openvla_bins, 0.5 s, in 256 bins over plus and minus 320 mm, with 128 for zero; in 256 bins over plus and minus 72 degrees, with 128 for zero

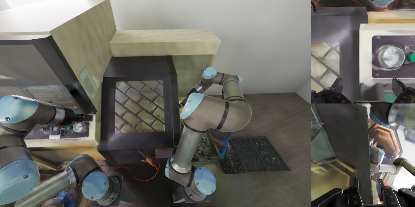R 159 31 823, -75 65 -11, 2 -15 -99, 34. L -377 83 612, 1 22 97, -100 3 0, 87. Camera 1266, -1 -68 -74

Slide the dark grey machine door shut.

135 122 130 128 129 127 149 128 128 128 128 128 128 255
